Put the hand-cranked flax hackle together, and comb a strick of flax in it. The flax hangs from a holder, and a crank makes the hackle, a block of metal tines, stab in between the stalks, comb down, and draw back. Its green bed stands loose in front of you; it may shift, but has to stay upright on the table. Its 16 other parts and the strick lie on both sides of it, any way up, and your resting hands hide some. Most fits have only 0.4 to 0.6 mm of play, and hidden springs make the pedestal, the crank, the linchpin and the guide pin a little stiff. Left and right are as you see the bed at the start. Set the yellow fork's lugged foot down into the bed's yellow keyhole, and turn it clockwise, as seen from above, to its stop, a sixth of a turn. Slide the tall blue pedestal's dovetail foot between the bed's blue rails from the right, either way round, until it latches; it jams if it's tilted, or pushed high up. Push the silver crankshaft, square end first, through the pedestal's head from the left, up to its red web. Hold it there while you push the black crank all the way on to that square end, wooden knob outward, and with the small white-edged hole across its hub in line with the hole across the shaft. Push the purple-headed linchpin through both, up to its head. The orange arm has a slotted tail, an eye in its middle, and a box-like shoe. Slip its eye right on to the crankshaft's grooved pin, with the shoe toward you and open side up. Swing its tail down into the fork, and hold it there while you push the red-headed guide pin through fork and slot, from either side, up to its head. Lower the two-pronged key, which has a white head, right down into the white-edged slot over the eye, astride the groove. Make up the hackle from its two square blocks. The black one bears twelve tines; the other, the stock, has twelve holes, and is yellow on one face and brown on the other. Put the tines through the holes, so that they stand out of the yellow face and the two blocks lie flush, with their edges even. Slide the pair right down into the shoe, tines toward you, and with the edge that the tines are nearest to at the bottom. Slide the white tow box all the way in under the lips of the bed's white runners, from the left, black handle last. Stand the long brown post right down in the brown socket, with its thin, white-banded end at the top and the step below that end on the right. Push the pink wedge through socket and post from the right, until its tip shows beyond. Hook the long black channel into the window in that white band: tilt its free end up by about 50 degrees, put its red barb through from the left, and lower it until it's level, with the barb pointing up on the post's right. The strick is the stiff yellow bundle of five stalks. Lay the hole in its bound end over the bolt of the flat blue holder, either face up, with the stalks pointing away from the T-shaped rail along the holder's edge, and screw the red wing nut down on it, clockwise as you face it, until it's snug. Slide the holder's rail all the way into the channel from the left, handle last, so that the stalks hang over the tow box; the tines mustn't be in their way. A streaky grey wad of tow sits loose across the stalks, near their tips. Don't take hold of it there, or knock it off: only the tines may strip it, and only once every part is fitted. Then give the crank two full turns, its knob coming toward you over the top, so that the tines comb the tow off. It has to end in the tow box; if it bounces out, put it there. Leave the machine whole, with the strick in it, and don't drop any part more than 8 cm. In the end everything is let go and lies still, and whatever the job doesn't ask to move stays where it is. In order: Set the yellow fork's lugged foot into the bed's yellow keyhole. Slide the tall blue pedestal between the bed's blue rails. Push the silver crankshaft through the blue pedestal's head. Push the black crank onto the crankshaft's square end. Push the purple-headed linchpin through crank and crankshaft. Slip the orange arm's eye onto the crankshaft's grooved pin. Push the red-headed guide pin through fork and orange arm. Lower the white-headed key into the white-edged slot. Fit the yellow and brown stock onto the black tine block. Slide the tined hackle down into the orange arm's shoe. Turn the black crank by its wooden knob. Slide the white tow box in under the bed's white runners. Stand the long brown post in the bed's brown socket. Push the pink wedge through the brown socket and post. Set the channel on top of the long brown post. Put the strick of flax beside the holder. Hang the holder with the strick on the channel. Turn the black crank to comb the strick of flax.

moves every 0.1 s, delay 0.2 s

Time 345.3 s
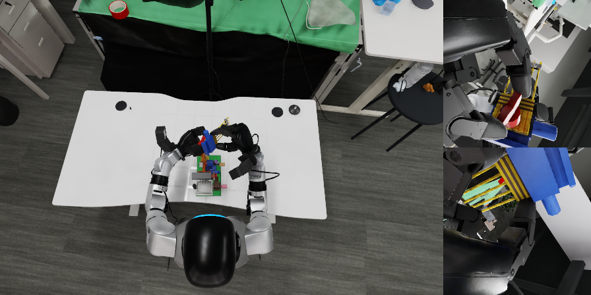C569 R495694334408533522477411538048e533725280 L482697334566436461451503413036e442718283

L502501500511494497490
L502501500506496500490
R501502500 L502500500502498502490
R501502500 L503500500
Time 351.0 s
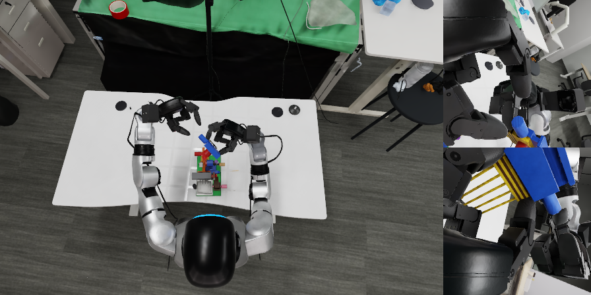C569 R492689325431507428433458561048e534714293 L477673335566544439425531441035e440684298

R501498499 L499498501
R501498499
R501498500
hold
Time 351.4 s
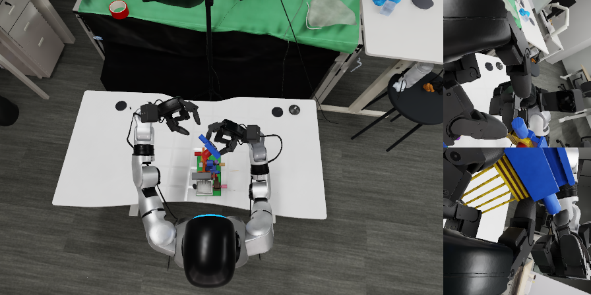C569 R493689325431506428432458561048e534713293 L476673335567543440426531440035e440684298

hold
hold
hold
hold
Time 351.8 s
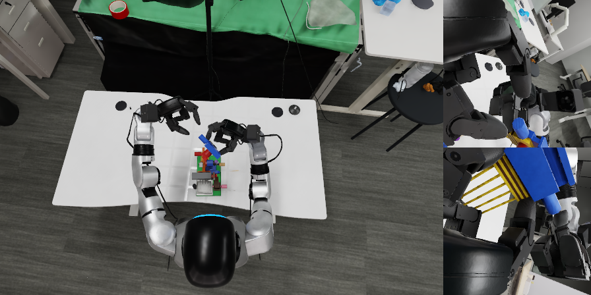C569 R493688325431507428432458560048e534713293 L476673335567544440426532440035e440685298

L505503495
L510507490
L514508487
L513507488
L510505490
L508505492
